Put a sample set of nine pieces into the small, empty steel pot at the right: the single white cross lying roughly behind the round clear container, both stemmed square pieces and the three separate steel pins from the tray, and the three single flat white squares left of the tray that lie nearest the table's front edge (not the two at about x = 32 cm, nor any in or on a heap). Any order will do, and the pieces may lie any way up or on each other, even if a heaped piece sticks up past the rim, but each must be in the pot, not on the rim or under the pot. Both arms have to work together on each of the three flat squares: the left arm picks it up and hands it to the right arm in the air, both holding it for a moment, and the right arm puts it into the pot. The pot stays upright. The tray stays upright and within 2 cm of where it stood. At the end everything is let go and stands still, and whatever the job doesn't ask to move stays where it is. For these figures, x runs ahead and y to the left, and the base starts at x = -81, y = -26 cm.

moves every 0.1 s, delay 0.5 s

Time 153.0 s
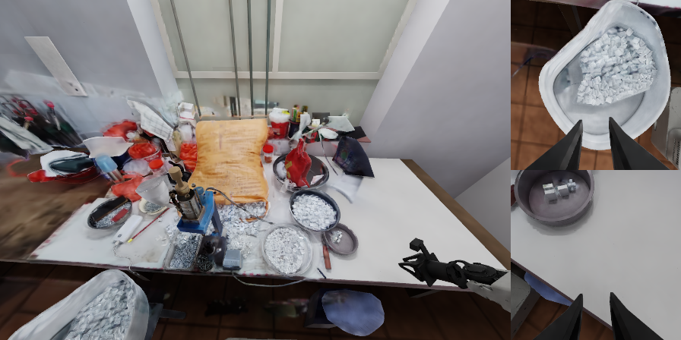C542 R652681305474584548588500547029e676555207 L332659240497590542600500508029e414614144 E500542

B498487481
B498487481
B499486482
B499486482
B499486482
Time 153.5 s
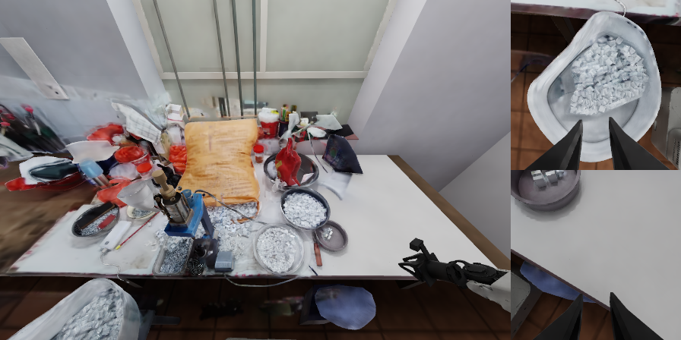C543 R649683305475584548589500546029e673557207 L329661242497590542600500508029e411616145 E500542

B499487481
B499487481
B499487481
B499487481
B499486481
